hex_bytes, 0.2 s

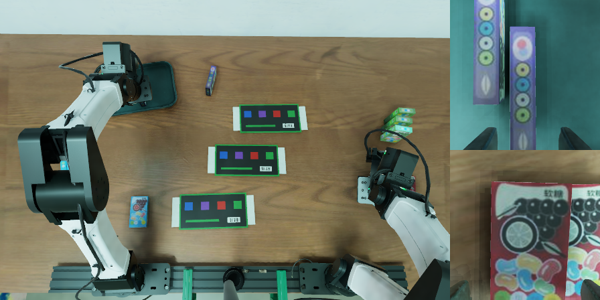R 424 756 158, 46 85 25, 89 -43 -16, 59. L -244 728 436, -6 87 49, 98 -3 18, 34. Camera 799, 1 94 33, 100 -1 0

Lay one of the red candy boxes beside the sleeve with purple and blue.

8008008008008008005B27EA7FA845800800800AE6
